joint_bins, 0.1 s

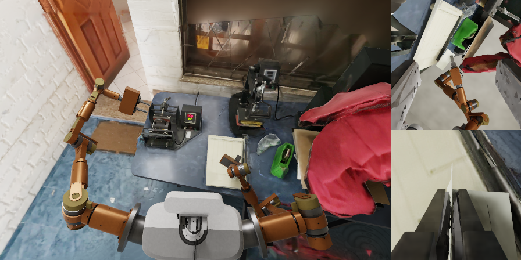R joints 121 -100 -109 -119 -26 120 51, 400 -243 142, 59 -27 -76, -51 -86 -9, 1. L joints 19 59 -49 -36 -128 89 -36, 662 317 303, -10 -91 -40, 45 -40 80, 41. Camera -140 -3 1265, 56 1 -83, 4 -100 1

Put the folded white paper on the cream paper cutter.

128 128 127 128 130 127 126 0 128 128 128 128 128 128 128 128
